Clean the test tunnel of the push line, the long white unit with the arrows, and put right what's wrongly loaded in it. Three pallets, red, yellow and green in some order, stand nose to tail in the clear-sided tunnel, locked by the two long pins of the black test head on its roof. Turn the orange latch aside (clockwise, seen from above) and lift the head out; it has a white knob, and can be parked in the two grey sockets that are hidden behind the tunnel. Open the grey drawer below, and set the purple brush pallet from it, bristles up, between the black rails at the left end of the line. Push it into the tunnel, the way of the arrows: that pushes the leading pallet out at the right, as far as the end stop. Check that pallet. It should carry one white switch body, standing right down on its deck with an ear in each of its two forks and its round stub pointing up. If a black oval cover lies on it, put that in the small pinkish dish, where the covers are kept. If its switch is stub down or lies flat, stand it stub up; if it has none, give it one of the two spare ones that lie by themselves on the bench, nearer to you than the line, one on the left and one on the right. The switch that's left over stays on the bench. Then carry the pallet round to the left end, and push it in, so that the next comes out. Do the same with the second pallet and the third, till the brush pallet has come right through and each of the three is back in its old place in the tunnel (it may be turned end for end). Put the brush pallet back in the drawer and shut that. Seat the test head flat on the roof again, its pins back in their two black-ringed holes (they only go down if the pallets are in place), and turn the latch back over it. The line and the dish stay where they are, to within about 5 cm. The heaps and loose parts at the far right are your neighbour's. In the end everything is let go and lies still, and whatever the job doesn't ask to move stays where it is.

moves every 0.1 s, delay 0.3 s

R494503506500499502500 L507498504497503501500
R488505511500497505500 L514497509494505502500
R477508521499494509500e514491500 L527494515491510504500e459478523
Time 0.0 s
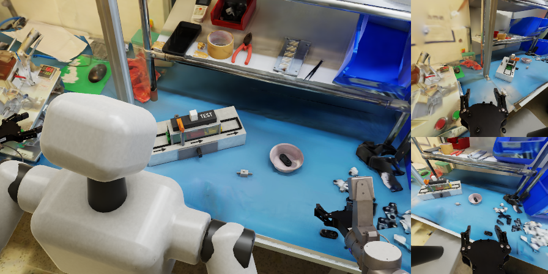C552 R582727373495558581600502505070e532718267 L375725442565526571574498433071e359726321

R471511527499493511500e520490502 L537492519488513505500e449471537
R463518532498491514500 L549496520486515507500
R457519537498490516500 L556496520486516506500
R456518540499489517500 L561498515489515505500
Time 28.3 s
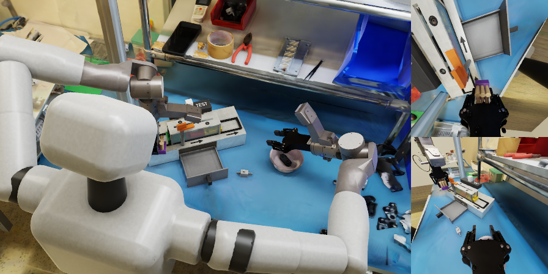C552 R553750447428545552558499581040e576712336 L461755444500600498514498401040e391655428

L502511512501495501490e519489497
L500506506
L499502505
L500500503
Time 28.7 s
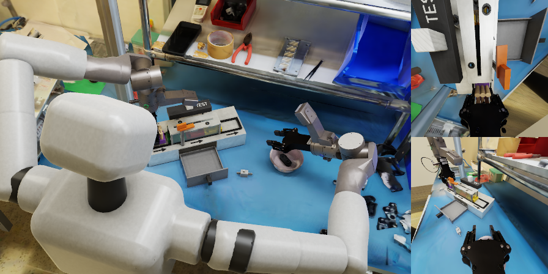C552 R553750447428545552558499581040e576712336 L460758451500600499528499404040e393653428

L500499503
L500499503
L500499502
L500500502
L500500502
L500500502
L500500502
L500500502
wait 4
L503502501
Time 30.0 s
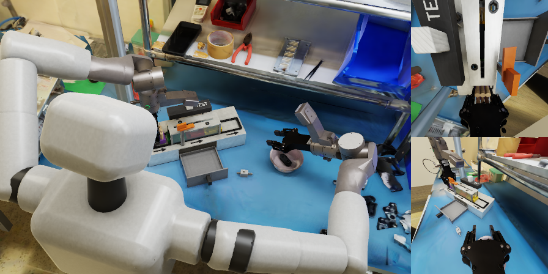C552 R553750447428545552558499581040e576712336 L460758452500600500529500404040e396652428

L506504502
L507505501
L507505501e512496498
L508503501e513494497
L507501503
L505500502500500499515
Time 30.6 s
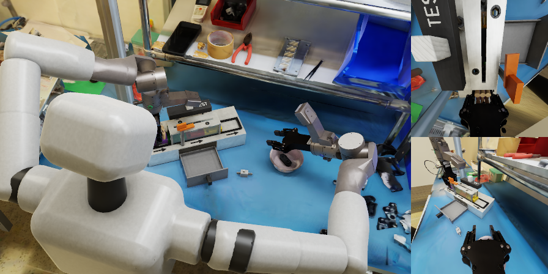C552 R553750447428545552558499581040e576712336 L462760453500600500529500404040e398653428

L502500501500500499515
L501500500500500500511
hold
hold
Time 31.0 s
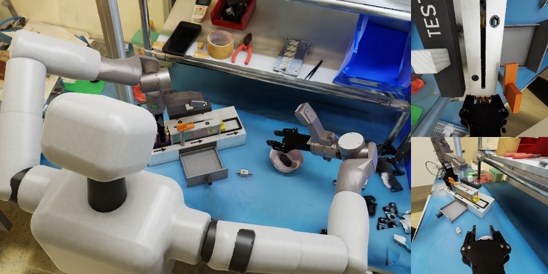C552 R553750447428545552558499581040e576712336 L464760454500600501529501404051e402652427

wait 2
L492500496501500497500
L483500494503500494500
L474499491505500493500
L471499489506500492500
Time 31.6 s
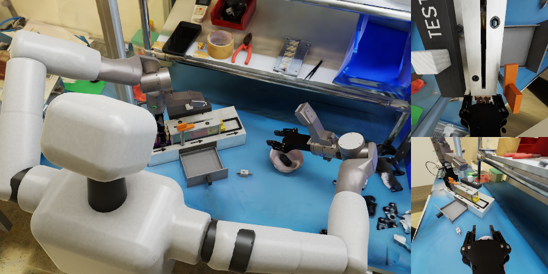C552 R553750447428545552558499581040e576712336 L464760454502600502528501404053e398651427

L481500484503500495500
L492501481501500498500
L503501481e490509502
L506502482e494512504
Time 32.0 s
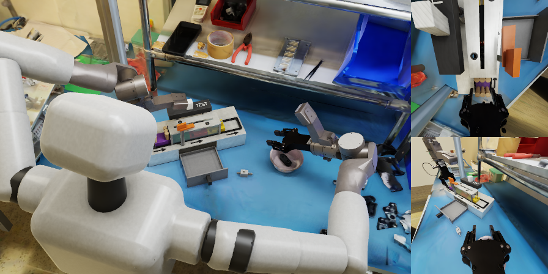C552 R553750447428545552558499581040e576712336 L454760449511599509529506404053e385651425

L511502488
L512502497
L519501505
L525500507
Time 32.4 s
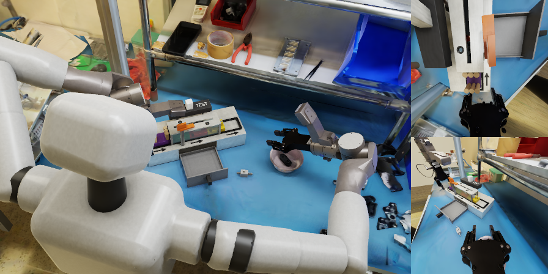C552 R553750447428545552558499581040e576712336 L457761444511599509529506404053e384652426

L525499507
L521500506
L515500504
L511500502
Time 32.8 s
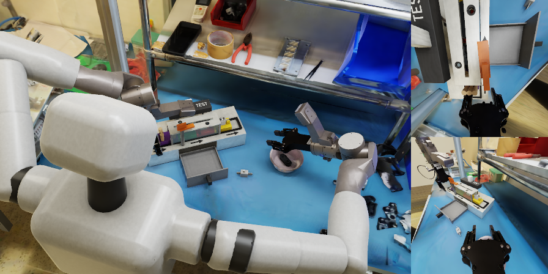C552 R553750447428545552558499581040e576712336 L464761446511599510529506404053e390653427

L506500500
L503500499
L502499499
L502499499
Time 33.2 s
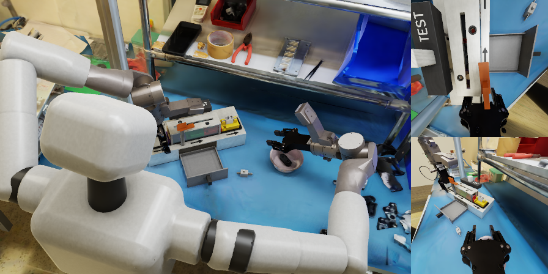C552 R553750447428545552558499581040e576712336 L469761448511599510529506404053e394653428

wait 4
L497494494
L493488488
L495485482501501496500
L499484478501501493500
L508482470501500488500
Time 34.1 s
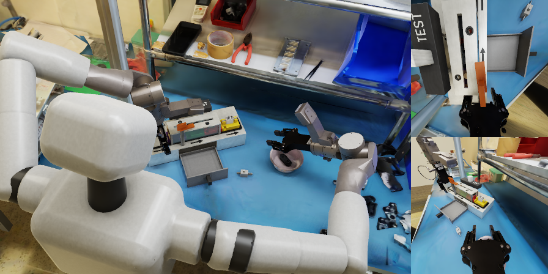C552 R553750447428545552558499581040e576712336 L468759445512599509529505404053e392652427

L517481467502500483500
L524485474501501486500
L528489484501501490500
L539493501501501494500
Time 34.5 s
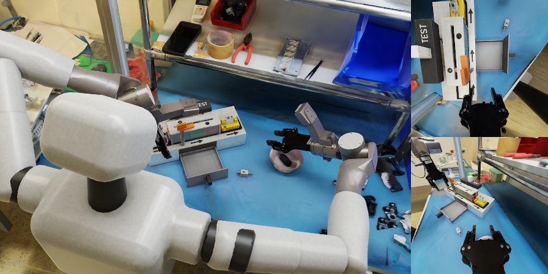C552 R553750447428545552558499581040e576712336 L473751434530595511529502404053e386649425

L546497511
L555498521
L558499523e551516509
L559499524e550520506
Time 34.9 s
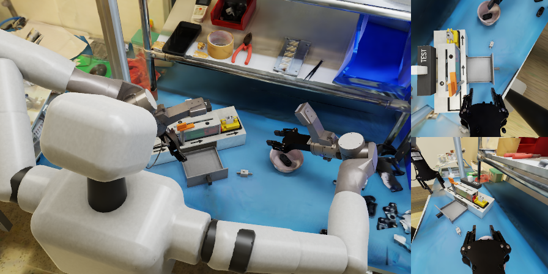C552 R553750447428545552558499581040e576712336 L489748432539591511528500404053e392651426

L559499523
L550499527
L540499531
L522501540e523520500
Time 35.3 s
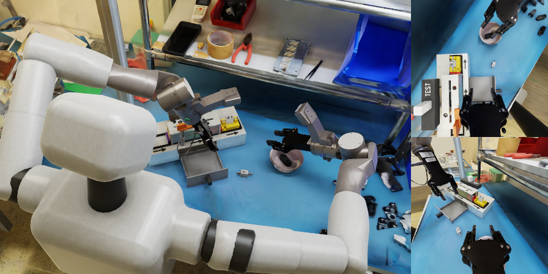C552 R553750447428545552558499581040e576712336 L513746441539591511527499404053e411656428

L509502546e514519501
L498503547
L493503544
L491509533
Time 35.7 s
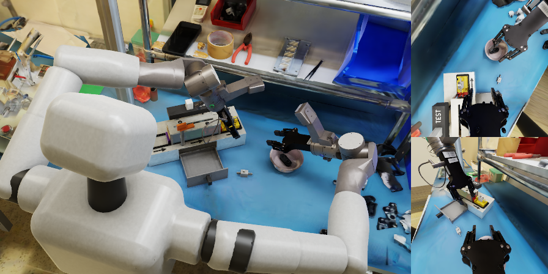C552 R553750447428545552558499581040e576712336 L525746456540591511527500404053e424662427

L493515522
L496526510
L496533506
L495530502
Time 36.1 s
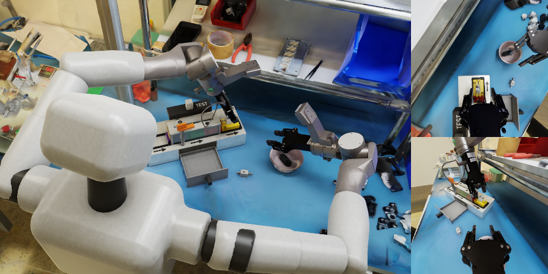C552 R553750447428545552558499581040e576712336 L523749470540591511528500404053e427668428

L496523502
L497512503
L497506502
L497502503
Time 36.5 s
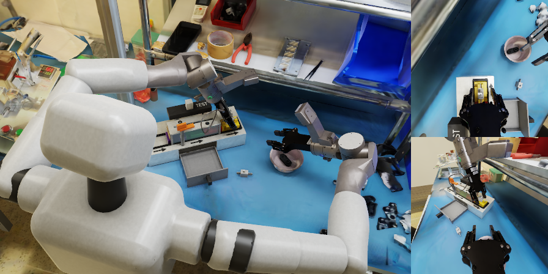C552 R553750447428545552558499581040e576712336 L523758470540591511528499404053e428672428

L497502503
L498501502
L498501501
L498502501e497504502
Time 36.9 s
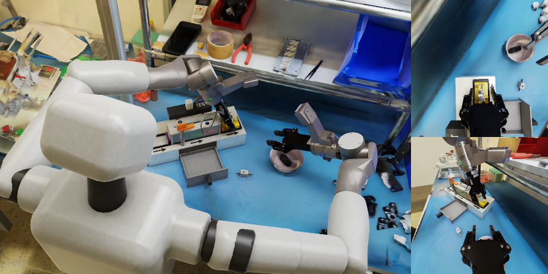C552 R553750447428545552558499581040e576712336 L523759470540591511528499404053e428673428

L498501501e497504502
hold
hold
L498501501
L498501501
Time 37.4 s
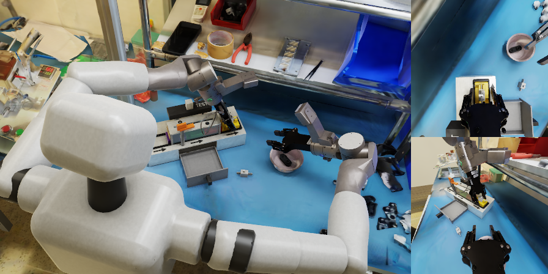C552 R553750447428545552558499581040e576712336 L523759471539591511528500404053e428674428

hold
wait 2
L500500500500500500476
L500500500500500500476
L500500500500500500485
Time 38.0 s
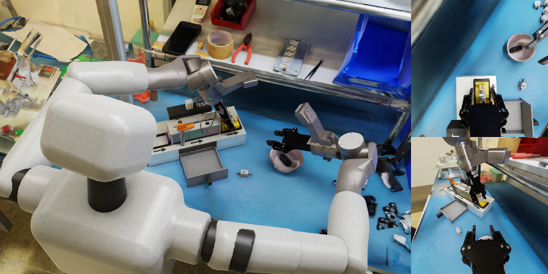C552 R553750447428545552558499581040e576712336 L522760471539591511528500404049e428674428

L500500500500500500491
L500500500500500500491
L500500500500500500491
L500492500
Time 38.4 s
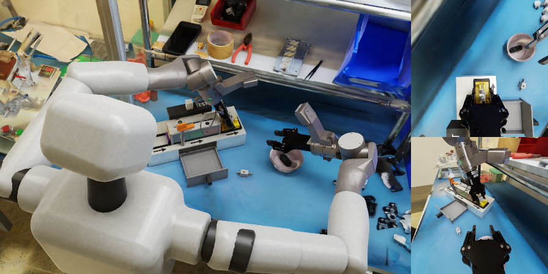C552 R553750447428545552558499581040e576712336 L522760471539591511528500404040e427673428

L500483499
L503481493
L505484488
L508492473
L511496463
L508499454
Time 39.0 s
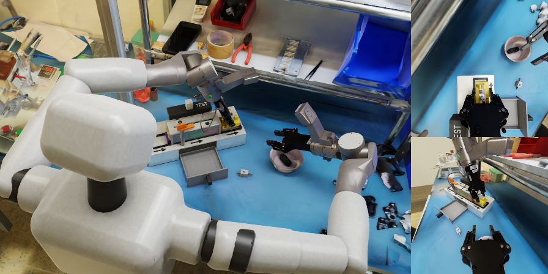C552 R553750447428545552558499581040e576712336 L523754467539591512529500404040e426671428

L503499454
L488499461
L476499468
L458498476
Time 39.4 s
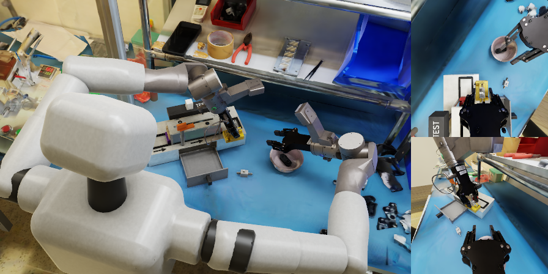C552 R553750447428545552558499581040e576712336 L525754452539591512529500404032e423669429

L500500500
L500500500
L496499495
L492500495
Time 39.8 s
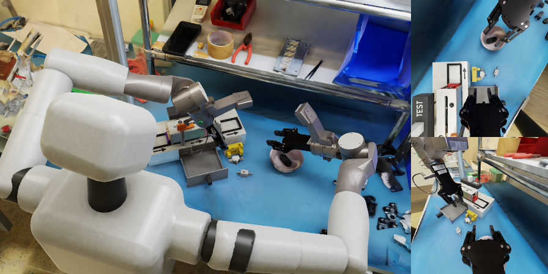C552 R553750447428545552558499581040e576712336 L517754445539592511528500404031e415667431

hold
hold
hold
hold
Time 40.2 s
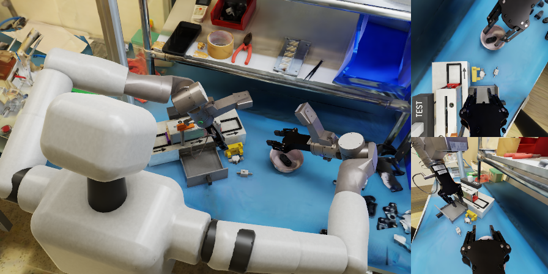C552 R553750447428545552558499581040e576712336 L516754443539591511528500404031e414666431

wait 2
R498500500501497497500 L493496497
R496500500501494493500 L486492494
R493499502503490488500 L476486490500500500507
R490498502505486484500 L468482485500500499507
R486497503506483481508 L459477484502497496513
R485497503506481479508e503483517 L454474484503494494510
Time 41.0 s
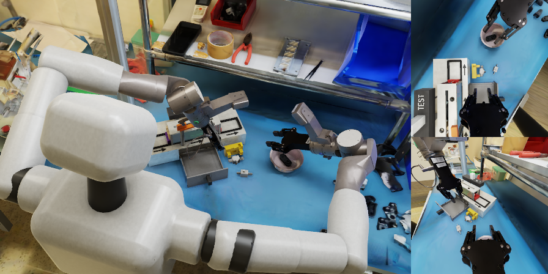C552 R552751446429552547551492586040e576710338 L510751441539592511528500404033e407664431

R484497503507480478508e503481517 L458476486503493493513
R486497502507480477500 L464480489503492493508e451502491
R485496503506480477506 L474487492502494495507e464507493
R484497503506480478500 L484492493501497496500
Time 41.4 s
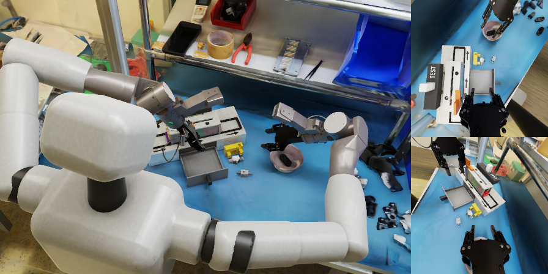C552 R547752447438572533517472594050e576706345 L491740435545587519538501407050e388660429

R483497503507479479506e500482516 L493496497
R484498502506478479500e500480516 L498498499
R487499503506477479505
R485499504506476481500
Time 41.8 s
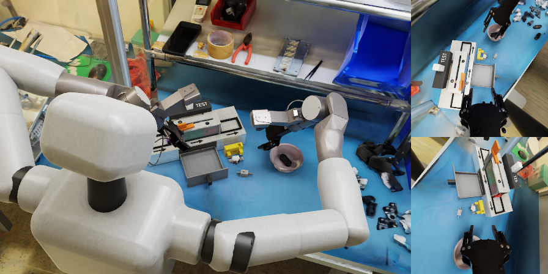C552 R541752447456587524479464591056e576701352 L485738433548585523542500409054e378660427

R485502503505474484505
R485503503504473486500e493486520
R487504504503473487500e493484520
R490504505503473487500 Le498507502
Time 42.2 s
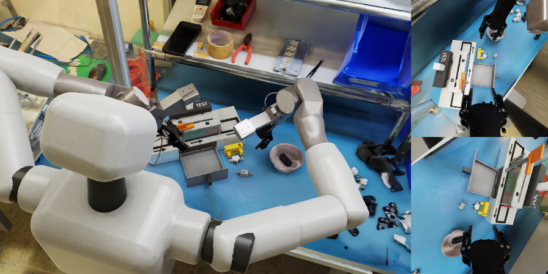C552 R536753448471594519443467576061e574696358 L485738433548585523542501409054e377660427

R490504505503473488500 Le498508502
R489505504503472488500
R488505505503472488506
R488505505503473489506e490488516
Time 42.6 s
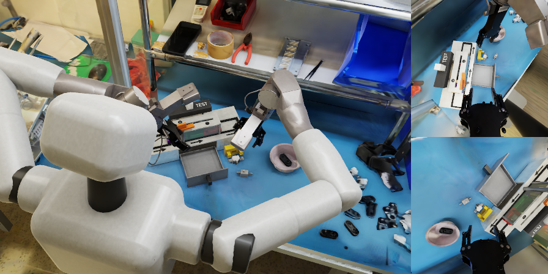C552 R532755449482597513413478544063e571693365 L485737433548585523542501409054e377661427

R488507505503473489505e490488515
R492507504502473488500
R490514505499476493500
R493521507497480496500
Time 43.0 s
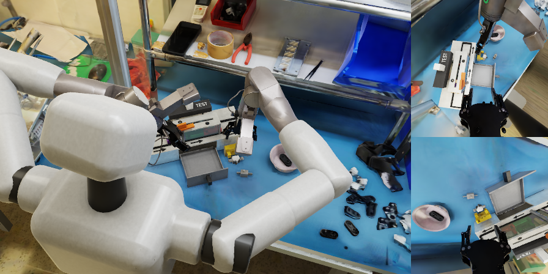C552 R528758451494599513400493505069e566689372 L485737433548585523542501409054e377662427

R505519507497484495500e478450522
R509516506497486495500e478465519
R510508505498492496500e486480511 Le499506501
R507501503500498497500 Le499506501
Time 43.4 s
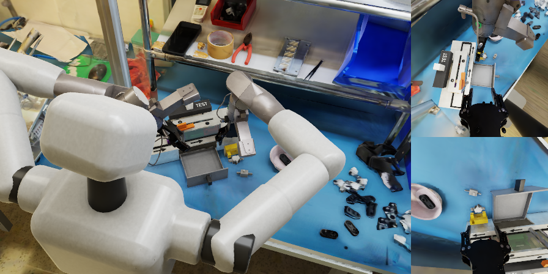C552 R522765452495599510402497478070e562681378 L485737433548585523542501409054e377663427

R502498502
hold
hold
hold
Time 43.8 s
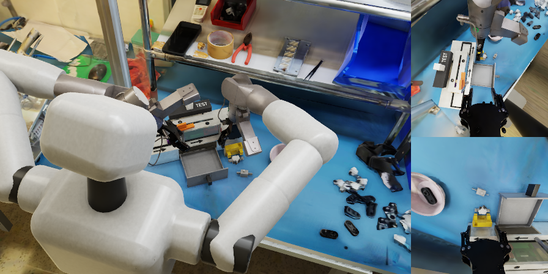C552 R524767453498600509404500472070e558674381 L485737433548585523542501409054e377664428

hold
R500507501
R500515501
R500519500
R501518500e491496507
R501511500499501500483e492492506
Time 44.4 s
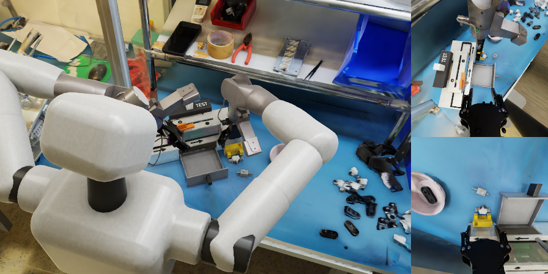C552 R524769454498600509404500471070e557675382 L485737433548585523542501409054e377664428

R504501501499501498483
R501498502500500499489
R501499501500500500491
R501500500500500500491
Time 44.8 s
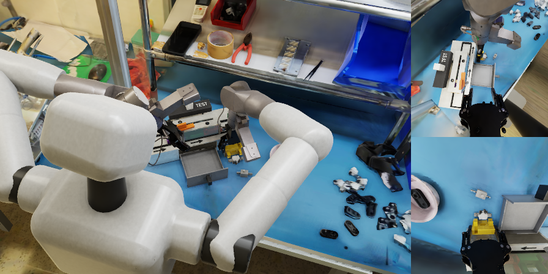C552 R524774453498600508404500472062e555675383 L485737433548585523542501409054e377664428

R501500500500500500491
R501490501
R501481501
R499475501501502502490
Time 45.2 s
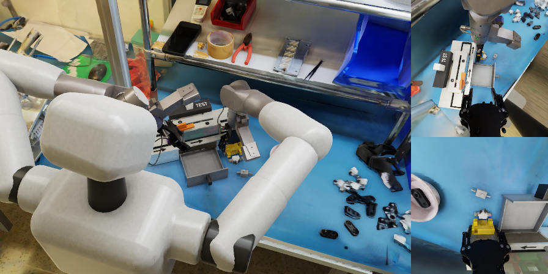C552 R524774453498600508404500472062e555674383 L485737433548585523542501409054e377664428

R498475500500504505490e500476495
R497481498499507510490e502480494 Le499506501
R499486498499509512490 Le498507501
R497489495498513517490
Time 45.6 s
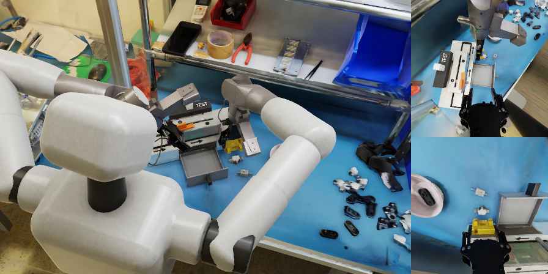C552 R523766453493600507403495475062e557670381 L485737433548585523542501409054e377664428

R494487494497517522490
R494487494497518524490
R495488494496518524490e519504480
R494488492496518524490e518505480
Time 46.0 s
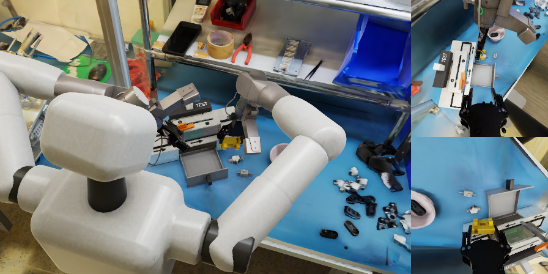C552 R520760450470595507405470493062e561668377 L485737433548585523542501409054e377665428

R495488492496518523490
R494488492496518523490
R494491492496518524490
R494493492495518524490
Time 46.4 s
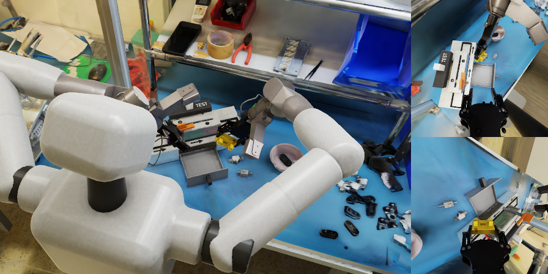C552 R516753448438577516426436522062e570671367 L485737433548585523542501409054e377665428

R494495492494518523490
R494496493493518523490e514521475 Le499506501
R495497493493518523490e512523474 Le499506501
R495498494492518523490
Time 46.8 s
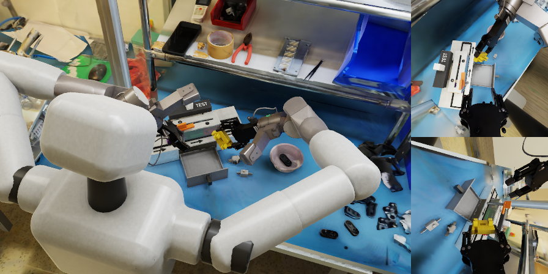C552 R514750446423556529456420540062e575676358 L485737433548585523542501409054e376666428

R494499494492518523490
R495500495492518523490
R495502494492518523490
R495501494492518522490e504519480 L507500502501498499500
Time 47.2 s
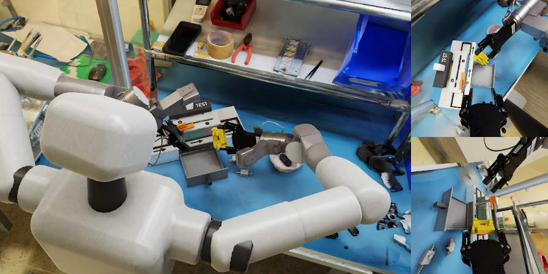C552 R512747445418533546498417555062e580683349 L485737433548585523542501409054e377667428

R494501493491518523490e503519480 L514500504502496499500
R494499494492518523490 L524501504504494499500
R493501494492517522490 L531501507506492499500
R494500495493515520490 L533502505505493499500
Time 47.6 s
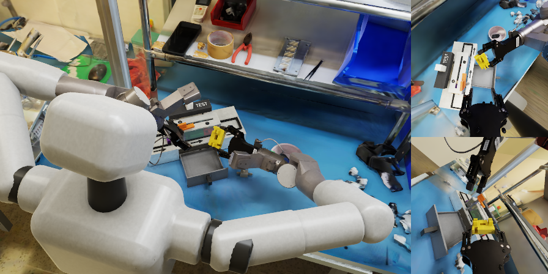C552 R510746444426512566541430559062e581689343 L488737434548584526545502411054e381667429

R494501495494513517490 L531503505505493499500e540510506
R496501496496509511490 L522502504504495499500e529511504
R496500496497505507490 L516502500501497499500
R498499499499502504490 L508501500
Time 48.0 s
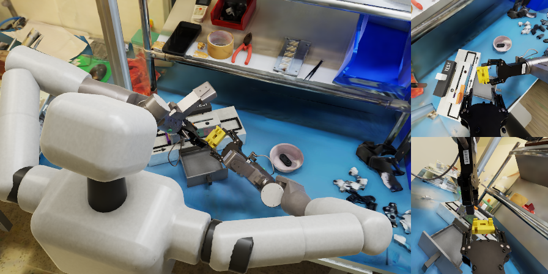C552 R509746442443500582572453551062e581694339 L501737438545580540556509418054e395667432

L503501499
hold
hold
hold
